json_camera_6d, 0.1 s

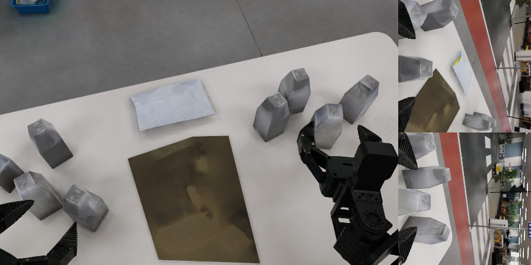R 263 -21 726, 10 -70 70, 99 9 -5, 85. L -237 131 632, 38 -48 79, 90 37 -21, 85. Camera 745, 0 -50 -87
{"right": {"position": [0.263, -0.021, 0.726], "rotation": [0.030, -0.705, -0.708, 0.994, 0.093, -0.050], "gripper": 0.085}, "left": {"position": [-0.237, 0.131, 0.632], "rotation": [0.193, -0.796, -0.574, 0.905, 0.371, -0.210], "gripper": 0.085}}

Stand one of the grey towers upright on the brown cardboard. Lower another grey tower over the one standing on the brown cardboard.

{"right": {"position": [0.263, -0.021, 0.726], "rotation": [0.031, -0.705, -0.709, 0.994, 0.094, -0.050], "gripper": 0.085}, "left": {"position": [-0.239, 0.139, 0.634], "rotation": [0.189, -0.785, -0.590, 0.905, 0.373, -0.206], "gripper": 0.085}}
